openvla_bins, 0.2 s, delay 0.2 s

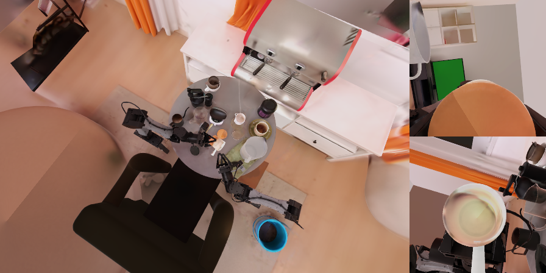R 92 105 975, -26 -95 19, 27 12 95, 95. L 55 26 997, 96 13 -23, -19 -26 -95, 60. Camera 1263, 0 -25 -97

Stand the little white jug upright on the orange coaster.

128 128 128 128 128 128 248 128 128 128 128 128 128 141
